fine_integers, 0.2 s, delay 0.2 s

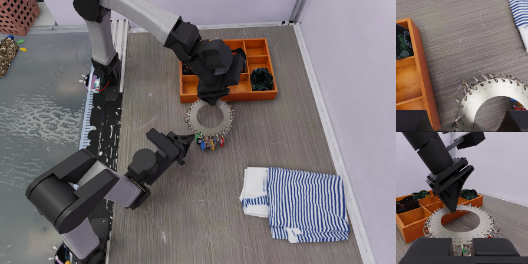R 295 0 80, 71 70 -3, 70 -71 0, 1. L 373 126 95, 49 -18 -85, -31 -95 2, 28. Camera 291 -361 832, 3 45 -89, 100 -7 0
29506,-4,7984,-17953,-7354,-17453,115,37276,12621,9542,28940,-4587,8079,2758

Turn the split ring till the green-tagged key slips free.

30229,818,6920,-17970,-7362,-17440,0,38061,13507,7748,28976,-4712,8090,0
